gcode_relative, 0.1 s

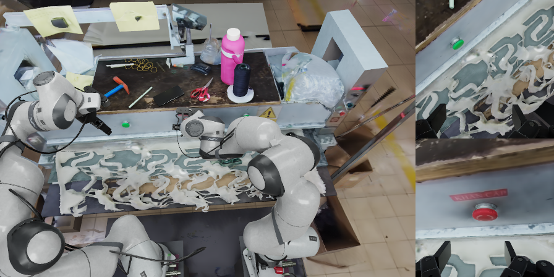R 591 81 273, 58 16 -80, 0 -98 -20, 74. L 492 425 447, 14 -12 -98, -64 -76 0, 88. Camera -133 4 1296, 53 -3 -84, -7 -100 -1

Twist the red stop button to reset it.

T1 G91 G1 X-3.0 Y-0.4 Z5.5 A0.0 B-0.2 C0.0 S87.9
T2 G91 G1 X0.0 Y0.3 Z0.0 A0.0 B0.0 C0.0 S88.1
